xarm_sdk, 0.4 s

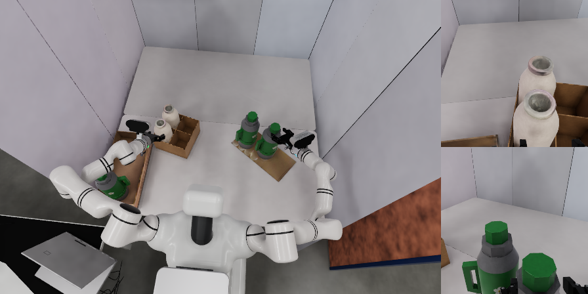R 527 -298 278, 76 46 -45, 52 -86 0, 62. L 480 299 235, 68 -7 -73, -11 -99 0, 63. Camera -128 -49 1354, 46 2 -89, 9 -100 2
right.set_servo_cartesian([527.1, -298.2, 278.0, 180.0, -63.2, 31.2])
right.set_gripper_position(832)
left.set_servo_cartesian([480.3, 298.8, 234.5, -179.8, -43.4, -6.5])
left.set_gripper_position(847)

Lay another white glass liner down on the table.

right.set_servo_cartesian([515.7, -305.8, 281.2, 180.4, -63.3, 30.6])
right.set_gripper_position(850)
left.set_servo_cartesian([480.3, 298.8, 234.6, -179.9, -43.3, -6.4])
left.set_gripper_position(850)
